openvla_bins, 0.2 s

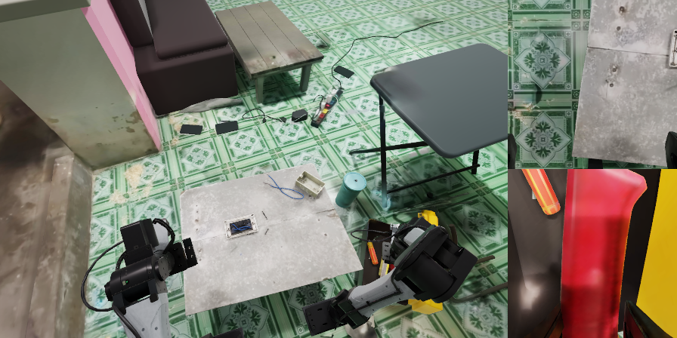R 527 347 896, 28 63 73, 91 8 -42, 37. L -222 235 640, -11 20 97, 94 -30 17, 98. Camera 893, 0 -50 -86

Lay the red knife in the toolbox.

132 147 153 126 130 129 0 128 128 128 128 128 128 255
